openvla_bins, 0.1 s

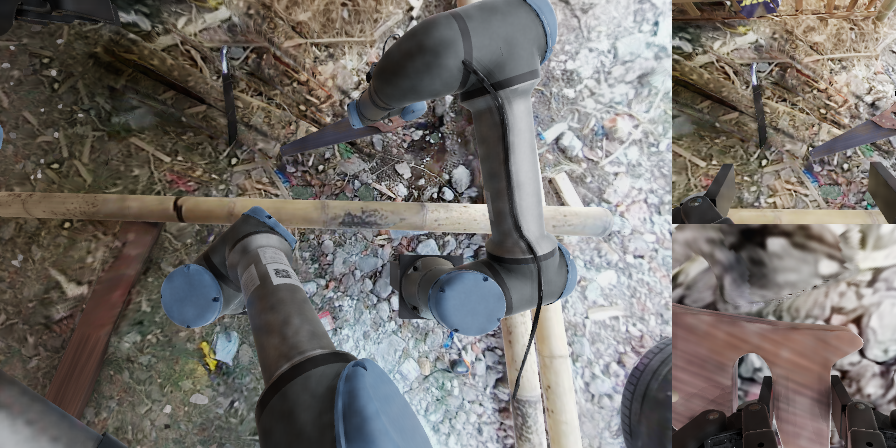R 188 -436 1112, 2 8 100, 76 -65 4, 38. L -314 -255 358, 3 -42 90, 100 2 -2, 87. Camera 1128, -2 -8 -100

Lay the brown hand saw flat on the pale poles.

131 124 127 128 128 128 0 128 128 128 128 128 128 254
